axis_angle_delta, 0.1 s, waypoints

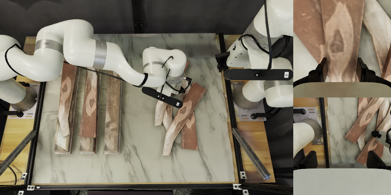R 2 -360 299, 0 0 -100, 1 100 0, 88. L 31 -159 24, -1 0 -100, -43 -90 0, 56. Camera -343 -59 954, 34 0 -94, -1 -100 -1

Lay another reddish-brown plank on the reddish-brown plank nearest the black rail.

right position: 0.0 0.0 0.1; rotation: -0.75 0.16 0.64 0.1; gripper: 8.8
left position: 0.0 0.0 0.8; rotation: -0.95 -0.26 0.14 0.5; gripper: 4.6
